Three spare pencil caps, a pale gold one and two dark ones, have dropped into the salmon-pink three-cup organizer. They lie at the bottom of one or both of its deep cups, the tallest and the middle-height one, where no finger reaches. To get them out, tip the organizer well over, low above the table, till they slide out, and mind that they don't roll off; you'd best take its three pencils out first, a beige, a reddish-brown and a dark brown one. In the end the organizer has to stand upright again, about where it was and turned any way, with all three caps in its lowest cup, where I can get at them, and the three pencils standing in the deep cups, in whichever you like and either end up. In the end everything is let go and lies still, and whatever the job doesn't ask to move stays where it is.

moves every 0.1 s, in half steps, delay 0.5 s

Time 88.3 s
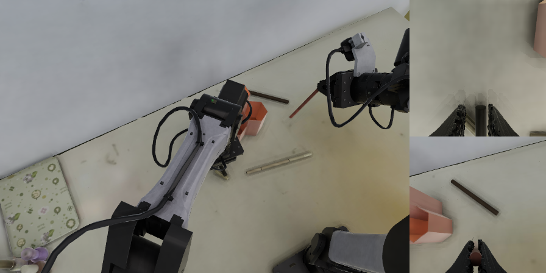C565 R563639341454572552588530536007 L509674310504600505593494535020

L507514509
L508514507
L508516507
L508518507
L510516502
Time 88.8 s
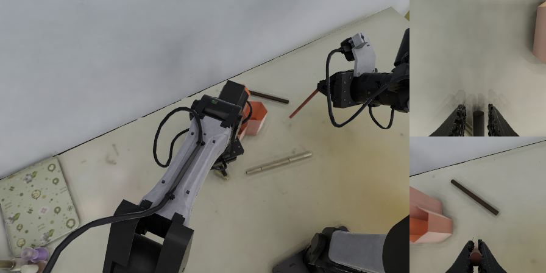C565 R563639341454572552588530536007 L509676310504600505593494535020

L511514494
L513510490
L515504489505498498500
L517504483
L519504478
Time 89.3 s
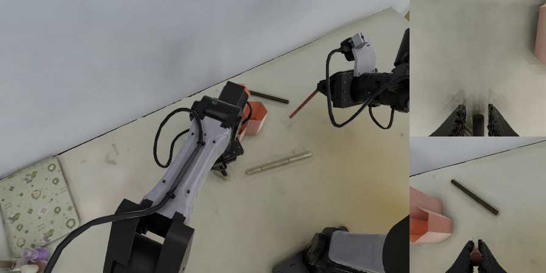C565 R563639341454572552588530536007 L509677310504600505593494535020

L522504472
L520504469
L517506472498498495500
L515508478496498494500
L514508482496498494479
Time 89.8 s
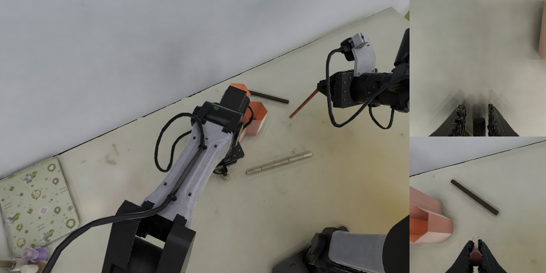C565 R563639341454572552588530536007 L509678309503600508594495535020

L514508482496498494479
L515508484496498494491
L514508482496498494491
L513508484496498494491
L513508484495498496491
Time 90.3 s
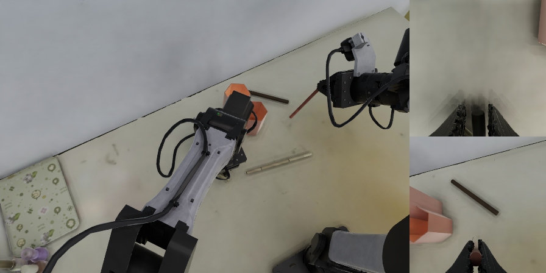C565 R563639341454572552588530536007 L510678308502600509594495535010

L513508484493500495491
L512460481493500495491
L510412480493502495491
L510412480493502495491
L506420496
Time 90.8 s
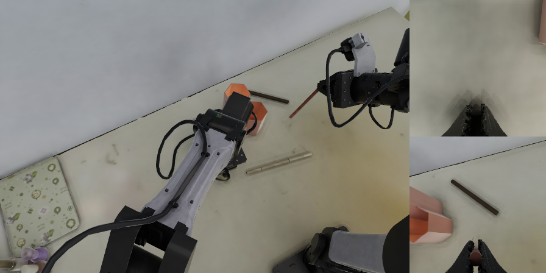C565 R563639341454572552588530536007 L510678308503599510593494536009

L497444503
L493454508505498498491
L496452516510498497491
L497452518510498497491
L497456518511498498491
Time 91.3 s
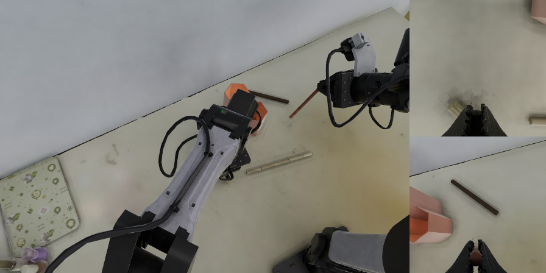C565 R563639341454572552588530536007 L512673304504600505594495535009

L496464516510498497491
L495476509507498498491
L497486507
L498496506
L499502504
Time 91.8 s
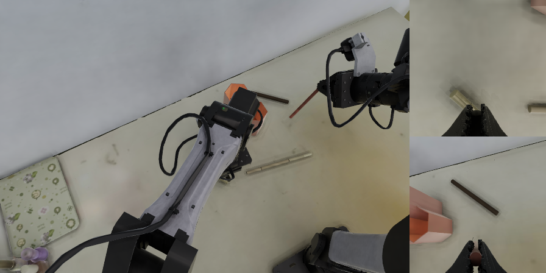C565 R563639341454572552588530536007 L512670304504600504594495535009

L497504503
L497504503
L497504501
L497504501
L497504501
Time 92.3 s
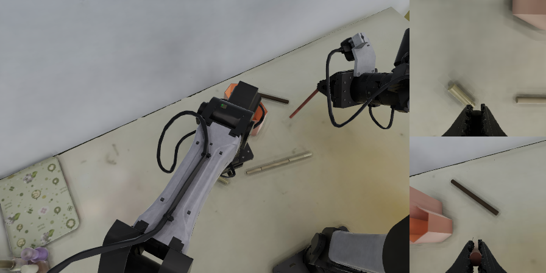C565 R563639341454572552588530536007 L513666305505600507594493534009

L497504501
L499504502
L497504501
hold
L493472502509506504491
L489440502521512506491
L491430522531520510491
L500432545540528513491
L511458565543532517491
L520476581545534517491
L530482589547536516491
L539484592549536517491
L544490592549536517491
L543500588545534517491
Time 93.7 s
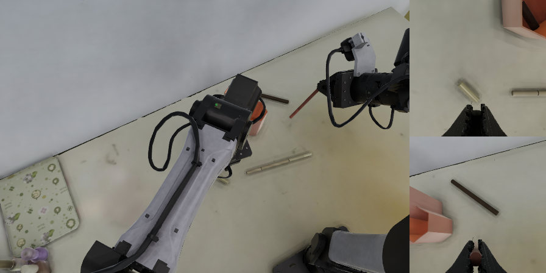C565 R563639341454572552588530536007 L510657308502598520596492528009

L538510573535528516491
L533528560527524515491
L531542548520520514491
L531552542515518512491
L529554535513514511491
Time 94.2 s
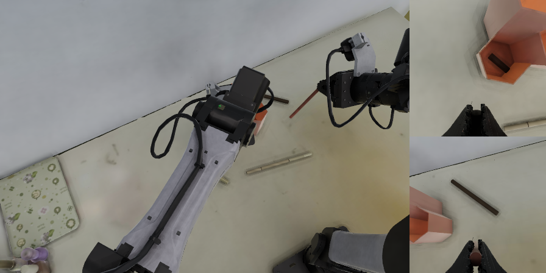C565 R563639341454572552588530536007 L513652321502590544599494509009

L529552531511514511491
L528550528509512510491
L528548528509512510491
L528550528509512510491
L527546523507510509491
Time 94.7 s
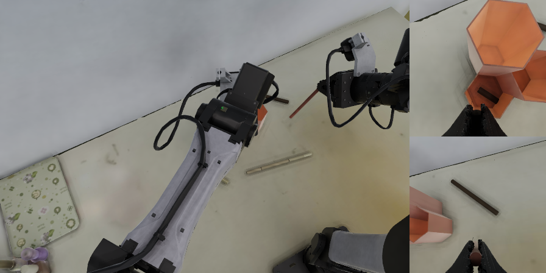C565 R563639341454572552588530536007 L515651329503583556600497500009

L525542518505510508491
L523540513503508508491
L524538511503508508491
L522538511504506506491
L522538511504506506491
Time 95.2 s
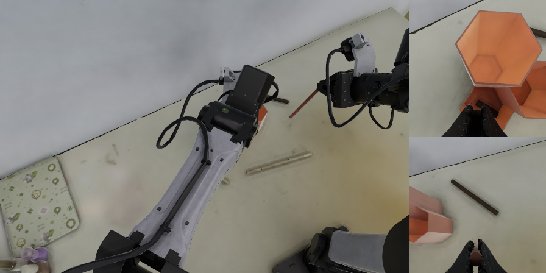C565 R563639341454572552588530536007 L516653332503581559600498497009

L519536505502506505491
L512526502500504504491
L506510502
L500496504
L497494503
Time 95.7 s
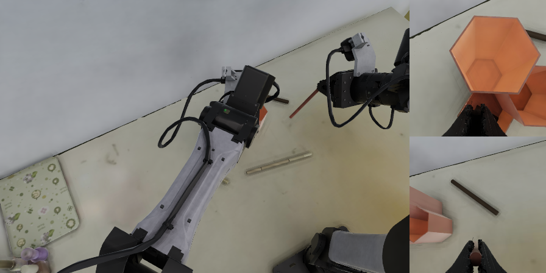C565 R563639341454572552588530536007 L518655333503580560600500495009

L497496501
L498496499
hold
hold
hold
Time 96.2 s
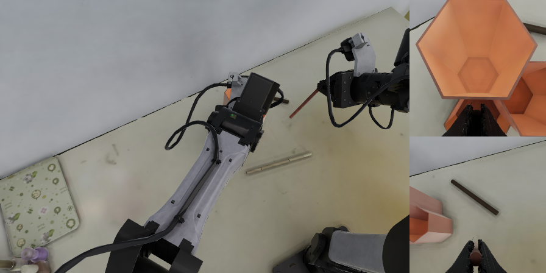C565 R563639341454572552588530536007 L519659333503580560600502493009

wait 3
L498510499
L498522499
L498522499
L499522502
L502518505
L502522505
L500520504
L501522503
L501524503
L501524503
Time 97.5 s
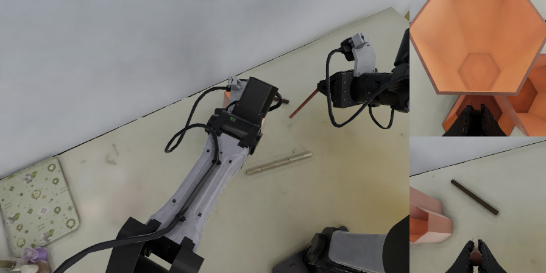C565 R563639341454572552588530536007 L519662333503580560600502493009

L501524503500498500491
L500524504
L499526502
L500524500
L500522500497498501514
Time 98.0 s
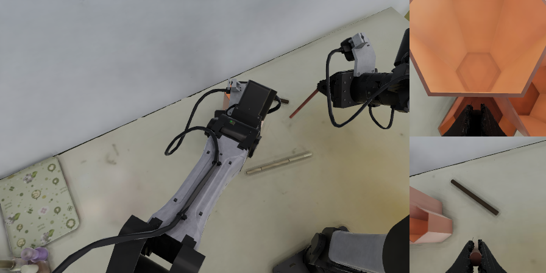C565 R563639341454572552588530536007 L519664333503580560600502493009

L499520502497498501506
L499520502
L501514503
L501504503
L501496503
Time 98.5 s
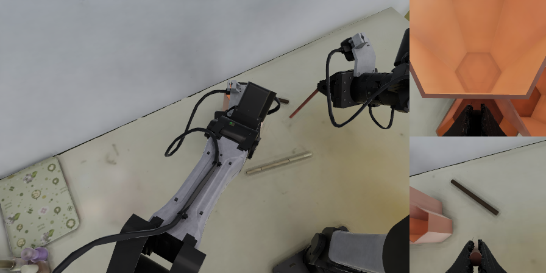C565 R563639341454572552588530536007 L519664333503579561600502493010

hold
hold
hold
hold
L502496501
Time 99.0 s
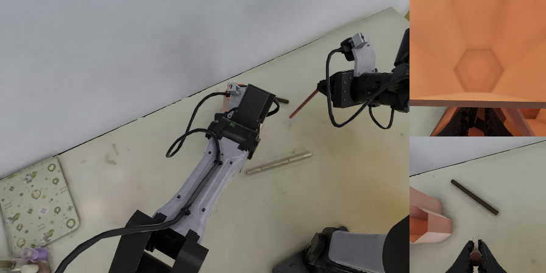C565 R563639341454572552588530536007 L519667333502580560600502493015

hold
hold
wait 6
L501482496
L500466496
L500450494
